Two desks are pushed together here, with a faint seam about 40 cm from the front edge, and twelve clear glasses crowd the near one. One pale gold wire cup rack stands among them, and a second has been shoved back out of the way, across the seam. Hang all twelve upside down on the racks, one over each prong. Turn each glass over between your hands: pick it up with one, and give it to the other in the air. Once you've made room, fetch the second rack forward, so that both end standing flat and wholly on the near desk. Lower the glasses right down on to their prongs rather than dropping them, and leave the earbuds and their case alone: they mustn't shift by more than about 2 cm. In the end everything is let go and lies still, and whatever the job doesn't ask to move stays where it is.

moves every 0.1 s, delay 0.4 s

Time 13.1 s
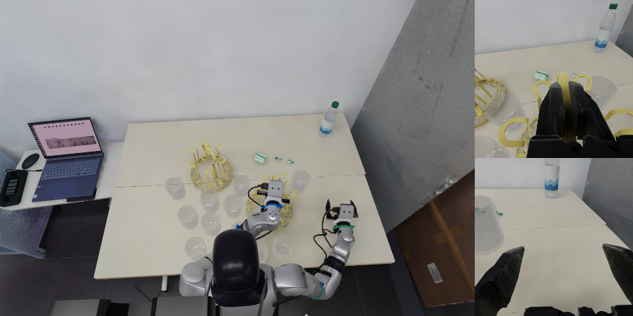C557 R595760362512524596599494489082e562750279 L527726367515526595599502484006e486737309

L503502497
Re500500500 L504501497e499501500
L504501497
Re500500500 L503501498e498500501
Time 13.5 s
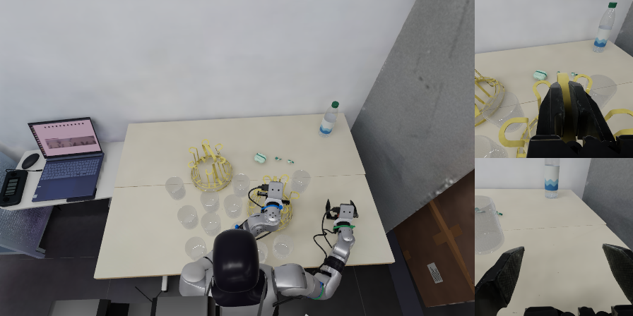C557 R595760362512524596599494489082e562750279 L527728367515525596599502484006e485738309

L503503497
Re500500500 L503503498e498501502
L503505498
L503506498
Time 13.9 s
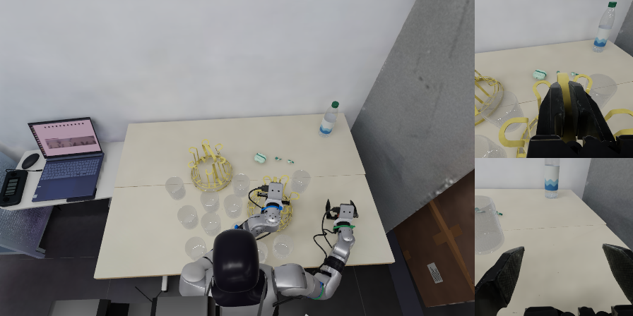C557 R595760362512524596599494489082e562750279 L528729367516525596599501483006e484739310

L503506498
L502505498
L502505498
L502505498
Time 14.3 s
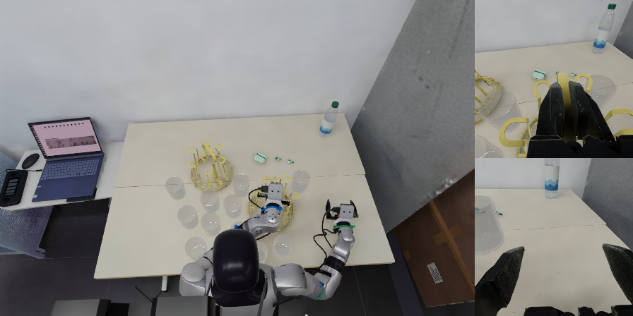C557 R595760362512524596599494489082e562750279 L528729367516524596599500484006e483739310

L502505498
L502504498
L501504498
L501504499
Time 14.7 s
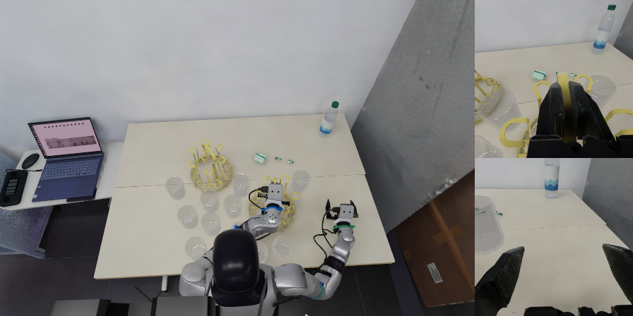C557 R595760362512524596599494489082e562750279 L528729367516523596599500484006e483739310

R495495503499497500500 L501503499498501501527
R489489507498493500500 L500503499498500501527
R480483511497488499500 L500501500499500500520
R475479514496484499500
R471477514495482499500 L499498501
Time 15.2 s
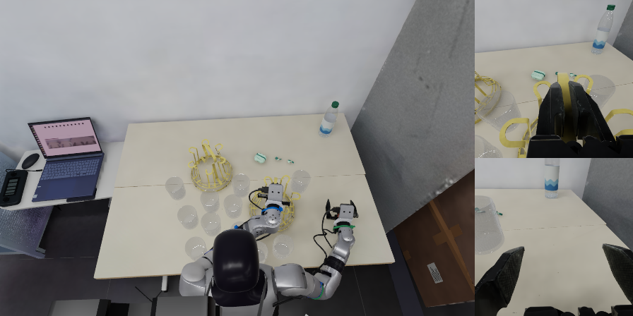C557 R595759362512524596599493489082e562749279 L528730366516524596599501483012e483740310

R469475514494482499500 L499498501
R473482510495486500500
R472482509494486500500 L499493499
R471480508494485500500 L499487497
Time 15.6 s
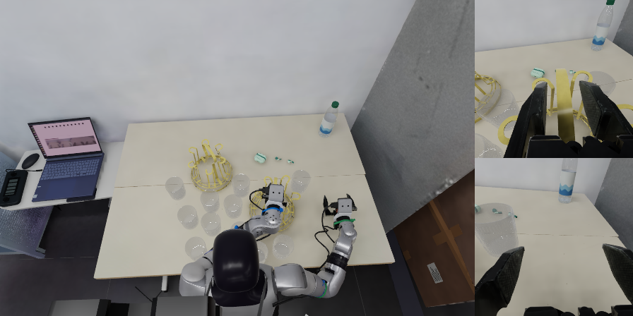C557 R588751366496528596599490507082e566745281 L528731366516525595598501483032e483740310

R472480507495486500500 L499485497
R467479505494484500500 L500479495
R461473504493481499500 L500473494
R459473501493481498500 L493475502502502500540
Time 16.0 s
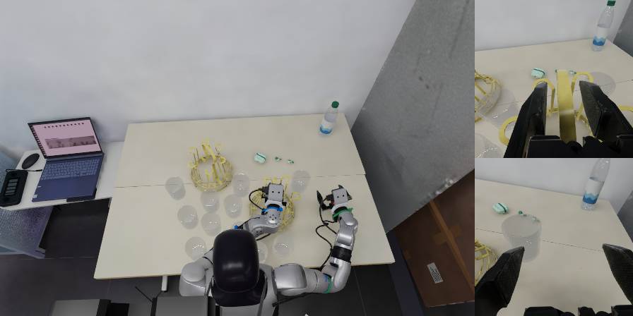C557 R578743369480534592596488525082e569738285 L528729366516525596599501483032e484739310

R461478499493483499500 L485482511503503500540e496496507
R466482498494485499500 L481486516503503500536e491499509
R466483496494486499500 L479485517504504501518
R465484493494486499500 L474486521505504501507
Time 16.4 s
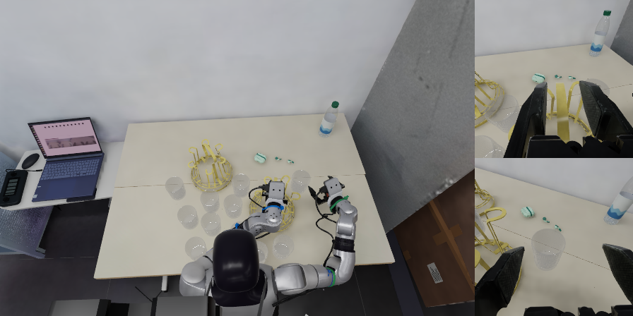C557 R566733371462540583588487546082e572731289 L528720365517524596598500482045e485735311

R464484492494486498500 L476486520505505500500
R464487491494486498500 L479485516505507500500
R464489491494486498500 L479485515504507500500
R463489490494487498500 L477486515504506500500
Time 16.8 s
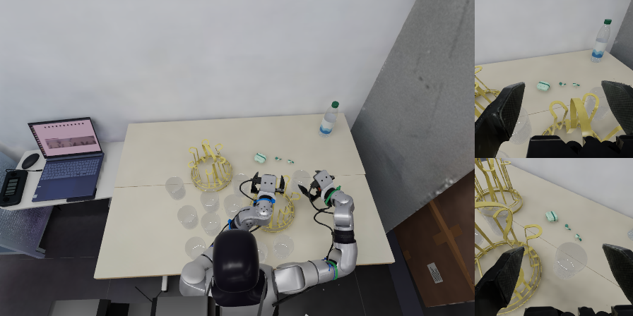C557 R553725369449547572577487562082e573723294 L519716372520520596598502480081e480734315

R474495493495491499500 L485489509503504500500
R474500492494491499500 L483489508503504500500
R469501491495490498500 L481487508503505500500
R461499489495488497500 L473485512503505500500
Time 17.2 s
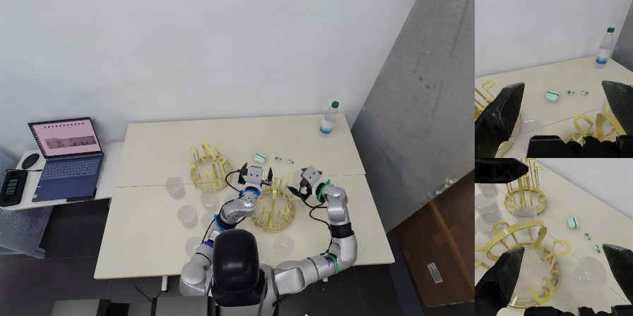C557 R540719366439552560564487576082e572718298 L510712377526515595596503473081e472733320

R472502492496491498500 L483489508502504500500
R473506492495491498500 L482489506502505500500
R469509492495490497500 L477487505502505499500
R461508491495488496500 L469484507503505499500
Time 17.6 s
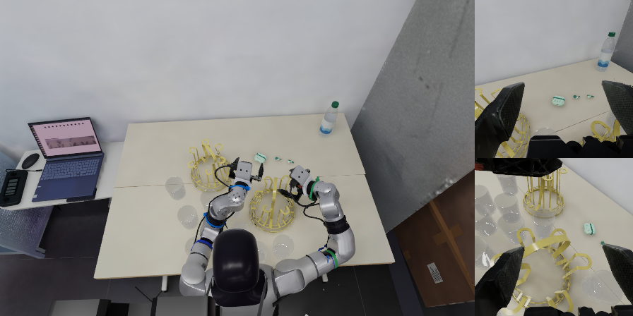C557 R529718362434557549553488584082e571715302 L502709381530513595595504469081e464732322

R474507494496492497500 L481488504502504499500
R476510494496493496500 L479492501501504499500
R472513493496491495500 L476493497501505498500
R464514492496488494500 L467493496502504498500
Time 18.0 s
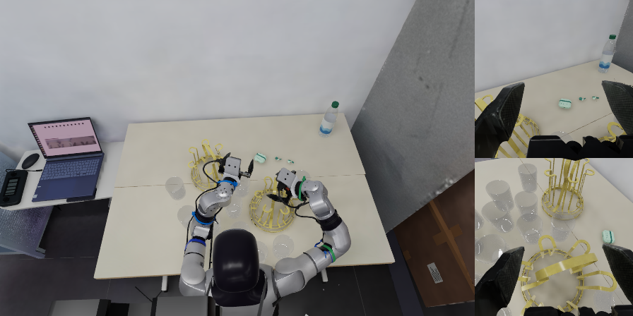C557 R518720358431562537540490591082e568714307 L494706383535511593593505465081e456730323

R476511495497492496500 L477495497501503499500
R479513497498494495500 L479495493500503498500
R474514495498492495500 L476497489499503498500
R465517493497489493500 L468496486499503498500e468499489
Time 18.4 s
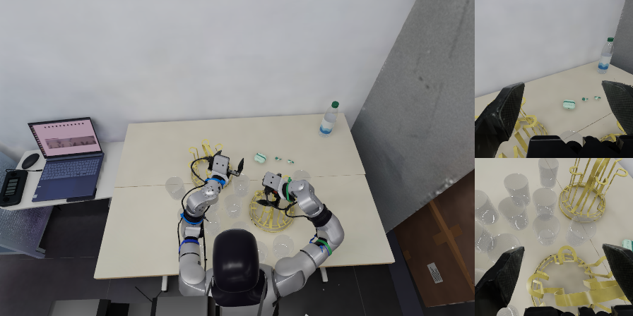C557 R507724354430568524527493596082e564714313 L485704383539509592592505460081e448730323

R477512497498494495500 L478497488500503499500e474498490
R478514496498494494500 L482494488499502498500
R475516496498493494500 L485494487498502498500
R467519493497490493500 L477494486497500499500
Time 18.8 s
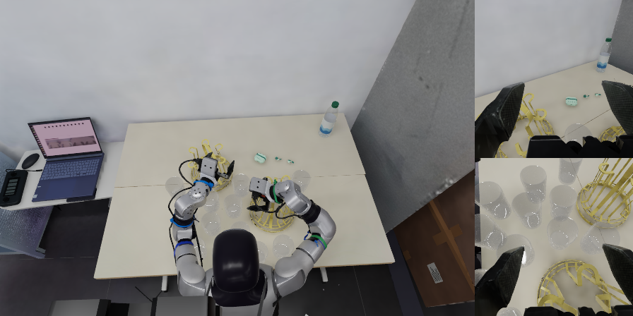C557 R497730350433573513514495599082e558715318 L477704379542509590590504458081e441730320

R477515497498494495500 L481495490e480491491
R478515498499495495500 L486496492497500499500e480489491
R475517497499494494500 L487495495496499499500
R469519495499492493500 L491496494495500499500
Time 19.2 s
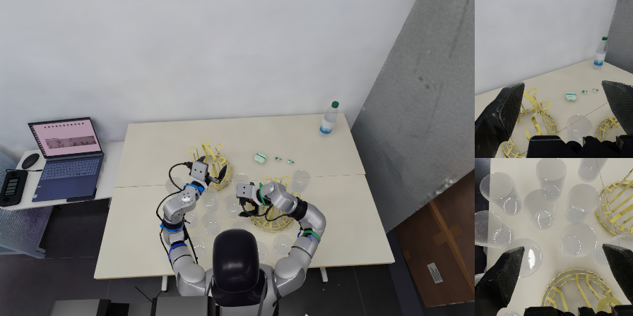C557 R488736346437578503502498600082e551715323 L471702374544510589589502455081e434729317

R482512500500496495500 L492496497497499500500
R486512502501498497500 L492496497e489491494
R486512502501498498500 L492495498498498499500e488490493
R484512501501498498500e486500504 L493495499
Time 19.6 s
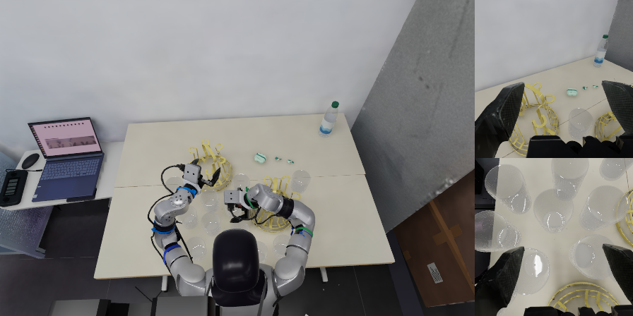C557 R479743342444582494492502600082e544717326 L468701372544514589589501455081e429726315

R487511503501499498500 L496497499497500499500
R490505502 L494496500
R491504501 L494496500
R494503502 L495497500
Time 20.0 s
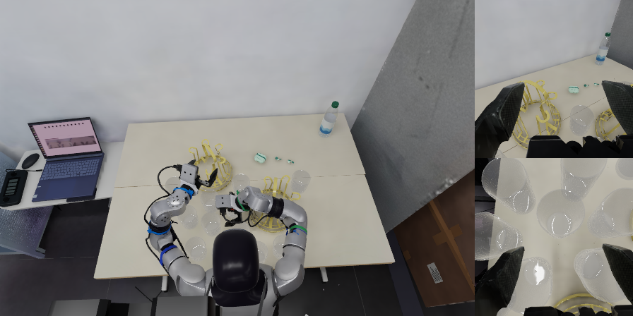C557 R475749342447585492489503599082e539718328 L466700370543516589590500456081e426723313

R493504501 L494496501499498500500
R494505502 L494496501
R494505502 L494496501e494492496
R494505503 L494497500498498499500e493493495
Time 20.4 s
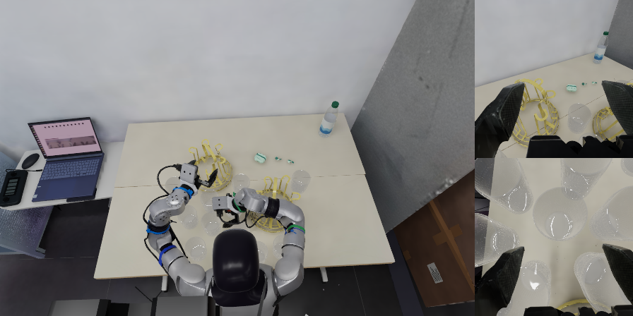C557 R473752342449585491489504599082e537719328 L466700370544517588590500456081e426722313

R494502504 L496496500
R495499504 L498497500
R496497504 L496496501
R497497503 L495496501
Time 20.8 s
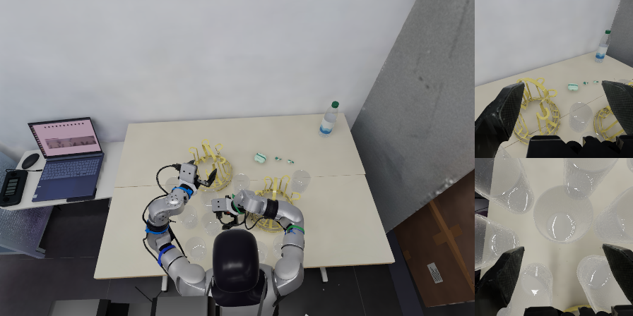C557 R473755341448585490488505599082e536720328 L464699370542518589590501457081e425721312

R497497503 L495496502
R497497503 L496497501
R497497503 L497497501
R498497503 L498498500
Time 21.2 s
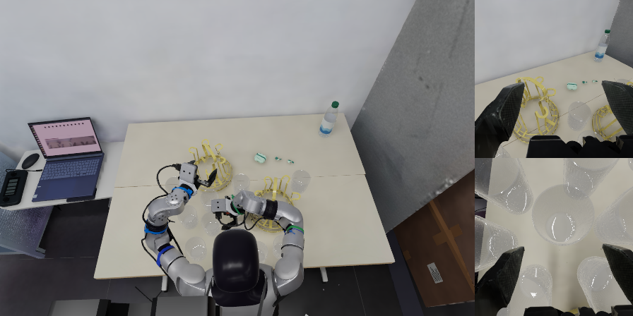C557 R472756341448585490488504599082e536721328 L465699370543519589590500457081e424720312

R499497502
R499498501
hold
hold
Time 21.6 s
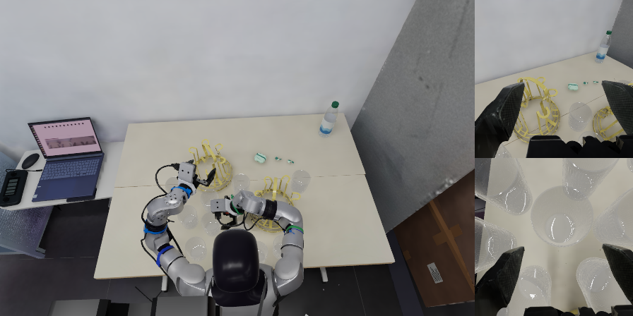C557 R472755342448585491489503599082e535721328 L464699370542518589591499458081e424720312

hold
hold
R496505499 L501501501499502499500
R493510498 L503502502498503497500
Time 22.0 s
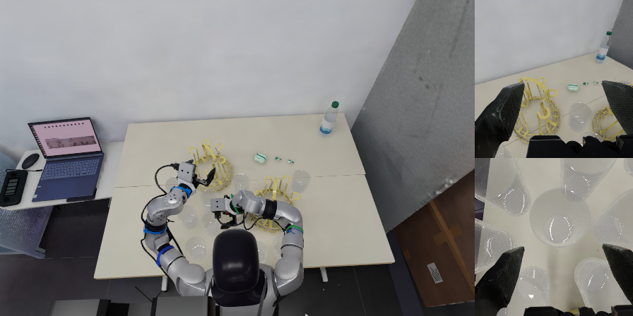C557 R471755342448585492489503599082e535721328 L464699370542518589591498458081e424720312

R489517498 L505504503497505496500
R487523497 L506505503496506495500
R485526497 L507507503495507493500
R486527499 L507508503494508492500
R487526500 L508508503494509491500
R488525499 L509508503493509490500
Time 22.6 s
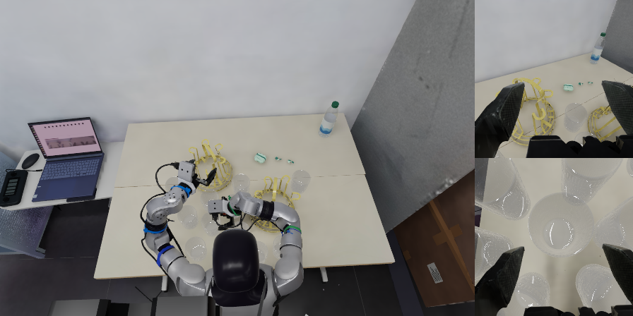C557 R467759341447585492488503599082e532724328 L466699370548518586588493453081e425720312

R492520500 L510508502493510490500
R494515498 L511508501492510490500
R498509499 L511507500493510490500
R499506498 L511508499492511489500
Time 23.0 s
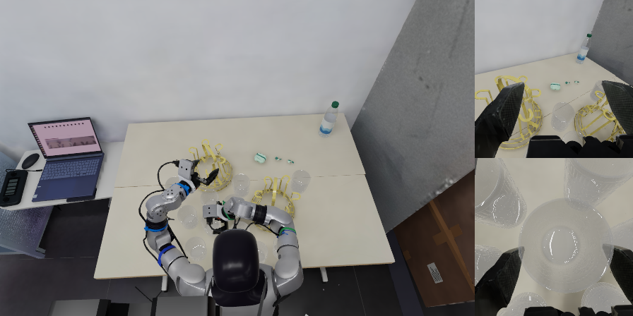C557 R462767340447585492489503599082e528728327 L468701371558518579581481445081e426722313

R500504498499499500476 L511508499492511489500
R500503497499499500476 L511508499492510489500
R501503497499499499482 L512508498493510490500
R501503497499499499482 L512509497493511490500
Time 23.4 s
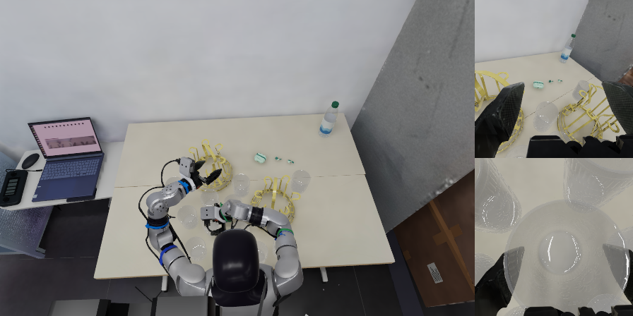C557 R460770341448585492489502599082e526730326 L472703371570516570570466438081e427724314

R501493497500499499482 L512509496493511490500
R501482498 L512509496492511490500
R503468498 L512508495492511490500
R501456497500499503490 L512508495492511490500
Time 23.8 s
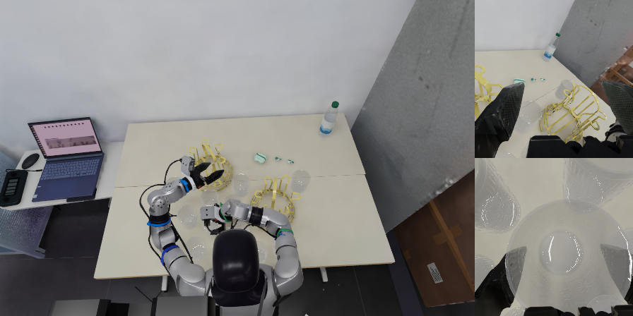C557 R460770341447585492489502599077e526729327 L475705371579511560557452434081e428726314

R500467497500499504490 L509506495495508493500
R506469496502498508490 L509506496495507494500
R511466496506497513490 L509506495495508493500
R510465496507496513490 L509506495495508494500
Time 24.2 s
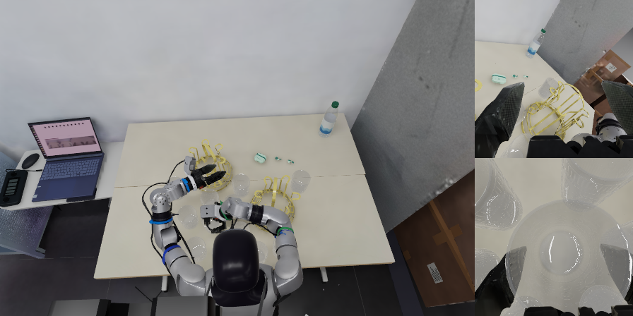C557 R462763341449586494489501599077e527726328 L478708370587504550542439432081e430727315

R511464496509496515490 L509506495495508493500
R513461497510496517490 L510506494495509492500
R513467499509498515490 L510505494495508493500
R513465499512497516490 L509505494495508493500
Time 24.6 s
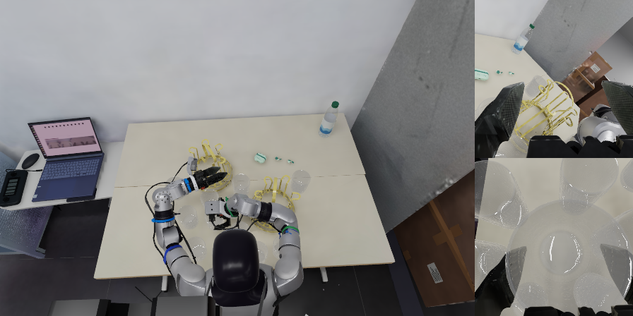C557 R467754341441581496488496599077e534724328 L480709370590499543531432433081e431728316

R517464500513497517490 L510505493494509492500
R516470501511498513490 L509505494495507494500
R515469499513497514490 L509505494495508493500
R520467501515499516490 L510506492495509492500
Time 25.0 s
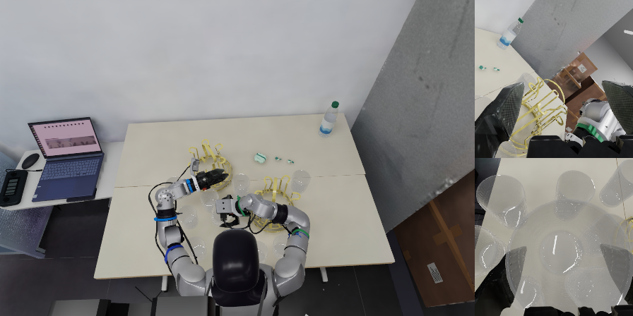C557 R472744340429571501487485598077e545725324 L482711369593493536519426435081e433729316

R519473503513500513490 L509505493495508494500
R518468503515500513490 L509504493495508493500
R522467502517500514490 L510504492495509492500
R521475503514502511490 L510503492496508493500
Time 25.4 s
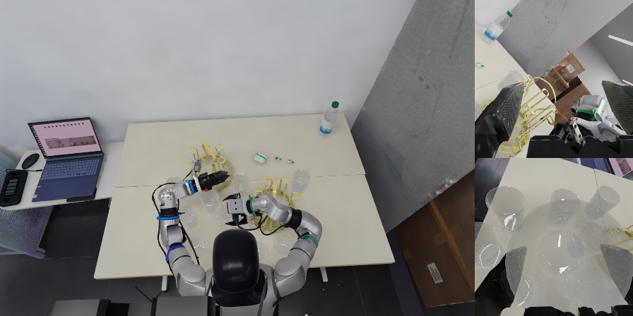C557 R481737341419559509491473596077e555727318 L484712367595486529507421439081e434731317

R520470502517501513490 L510504492495508493500
R524468502518502514490 L511504491495509491500
R521475503514503510490 L509504493496507493500
R522472503517503511490 L509504493495508493500
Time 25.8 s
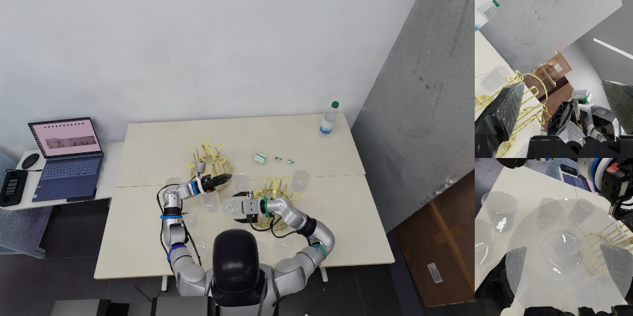C557 R489730342412545518498459591077e563729309 L487714366595478523495418444081e436732317

R526473503518504512490 L509504492494509492500
R533473505520507514490 L512505490493511490500
R532469506522507515490 L513503489494511489500
R530472506522507514490 L513502489494511490500
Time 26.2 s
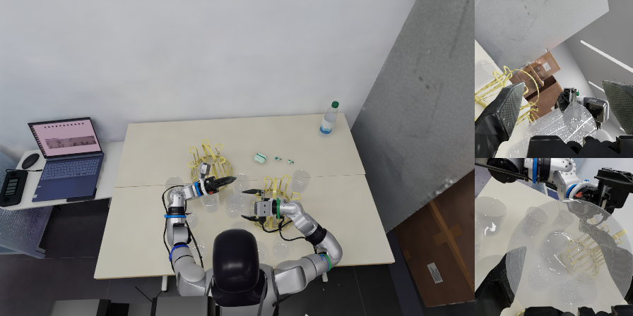C557 R495724343408530526506447585077e567733300 L489715365594470517483416449081e439733318

R527475506521507513490 L513501490495510490500
R518482504515505508490 L510500492497508494500
R515485503513505508490 L510500493497507494500
R514486503512505508490 L510498494498507494500
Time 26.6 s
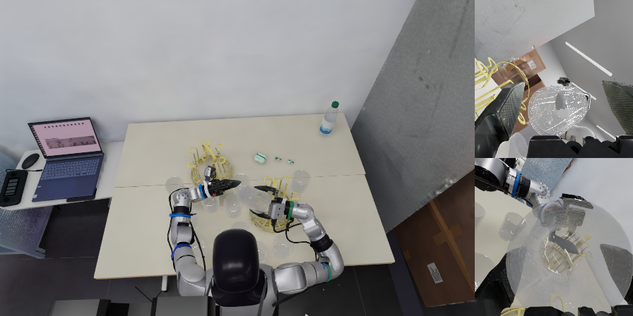C557 R506717345408507537524434571077e568739293 L492717362591459511467415459081e442734319

R513487503511505509490 L511498494498507495500
R511488503510505507490 L511499495499505497500
R509490502509504507490 L510498495499504497500
R509490501508504506490 L511497495500504497500
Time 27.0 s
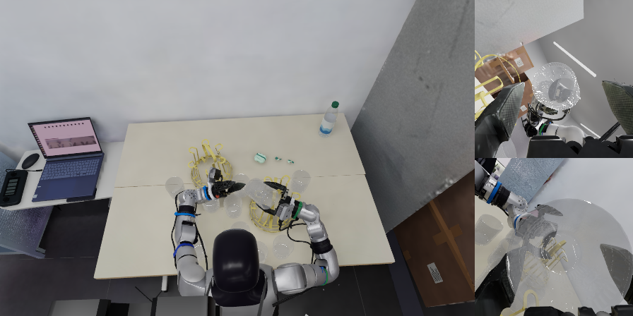C557 R511713347410490543535427558077e565743291 L494718361587451506456417466081e445734320

R507492500506502505490 L508497496500504498500
R505492500505502504490 L509495496501503499500
R505493500505502504490 L509493496
R505491500506502504490 L510491496
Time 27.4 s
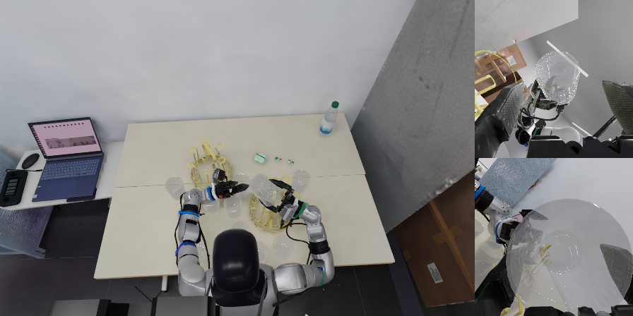C557 R514710349414479546544424549077e562746291 L497718361585448505452418470081e447734321

R504492500505501504490 L507490496
R502494499503500503490 L505492496
R501495498 L504493495501502499500
R500495498 L504493495501502499500
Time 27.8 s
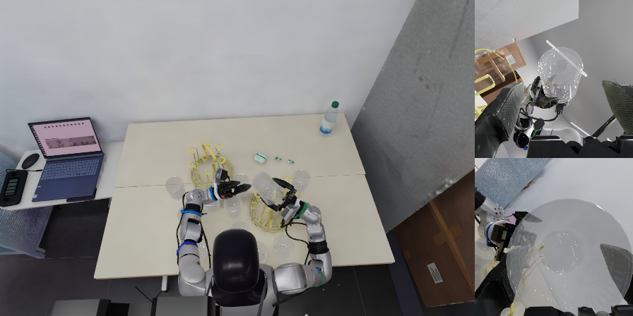C557 R516709350416475547548424544077e561748291 L499718361586449504452417470081e449734321

R500495498 L503493495501503498500
R500495498 L502495496501503498500
R500496498 L502497497
R500497497 L503500498
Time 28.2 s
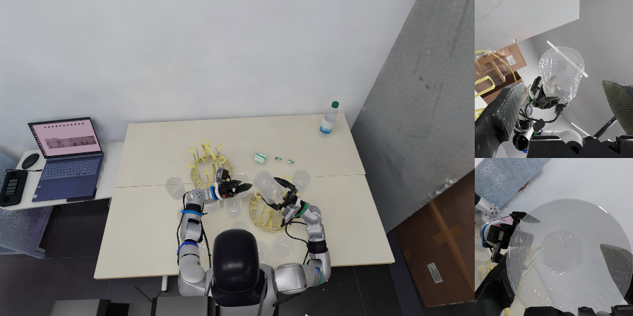C557 R516709350416473547549424543077e561748291 L500717361586449505453417470081e449734321

R500498498 L502500499
hold
hold
hold
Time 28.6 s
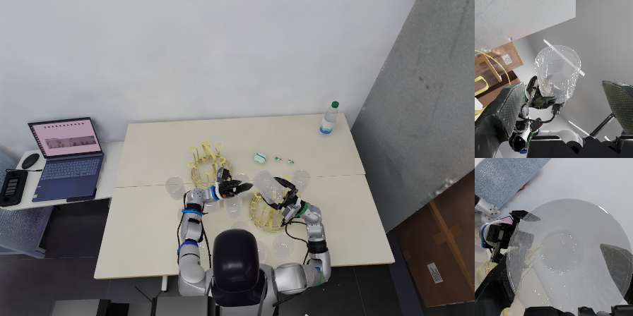C557 R517708350417471547550424542077e561748292 L500716360585447503450418471081e449733321

hold
L503497501
L507494501
L513490502
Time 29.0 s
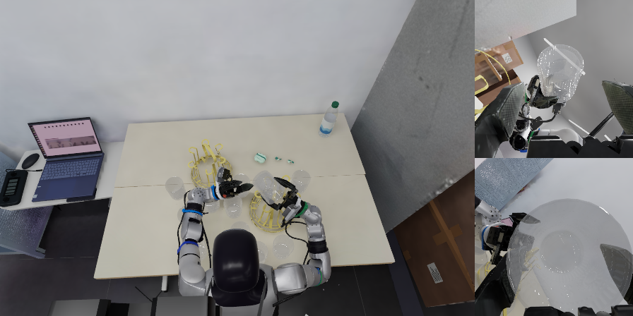C557 R517707349416471547550424542077e561748292 L500716360585448502451418470081e450733322

L515485503
L518483503500498498500
L518483503
L517482501
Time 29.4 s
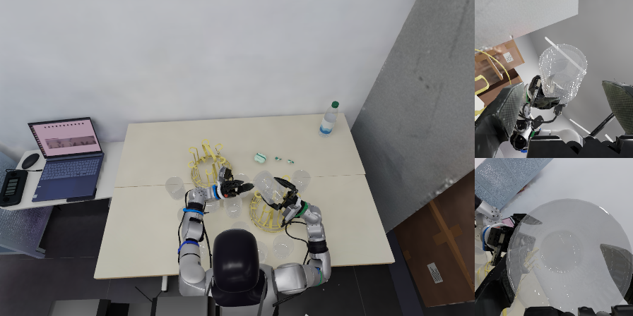C557 R517707349416471547550424542077e561748292 L503715360586449501452418470081e451732322

L516484501
L512487501
L509489500
L504493501
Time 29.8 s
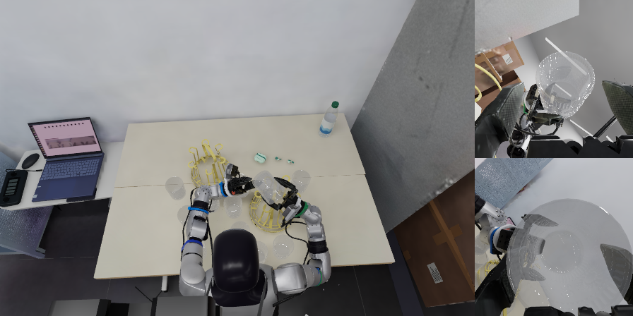C557 R517707349416471547550424542077e561748291 L510710361586449502452418470081e455731323

L501495501
L500495501500500498474
L499496501499500499474
L499497500499500499484
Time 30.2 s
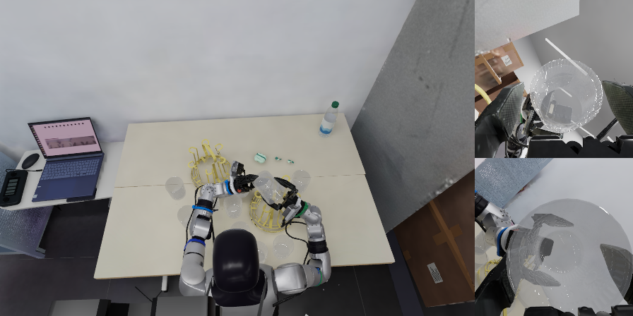C557 R517707349416471547550424542077e561748291 L515708361586449502452418470081e457730323

L499497500500500499486
L498498500500500498486
L498499500500500498486
L498498500
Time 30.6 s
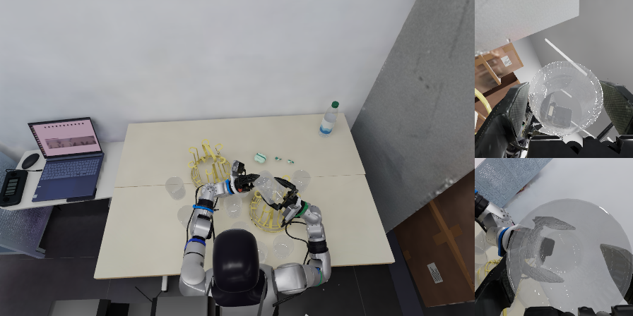C557 R517707349417471547550425542077e561748291 L515707361586449502452418470070e458730324

L499498500
hold
L498499500
hold
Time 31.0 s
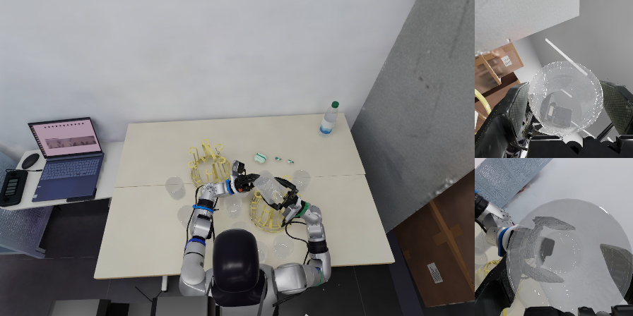C557 R517707349417471547550424542077e561748291 L515707361586449502452418470070e458730324

hold
hold
hold
R500500500500500500514
R500500500500500500506
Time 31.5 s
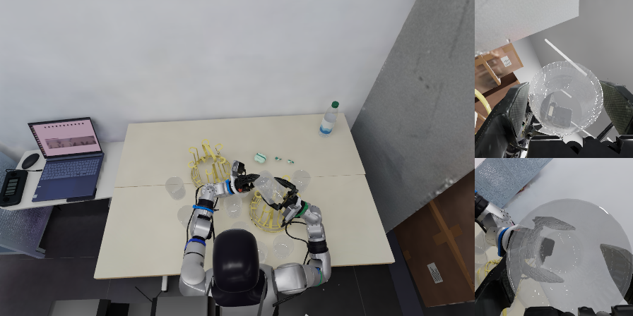C557 R517707349417471547550424542077e561748291 L515707361586448503451418470070e458730323

R500501501500501500505
L503502501
L503501500
L502501500
L502500499
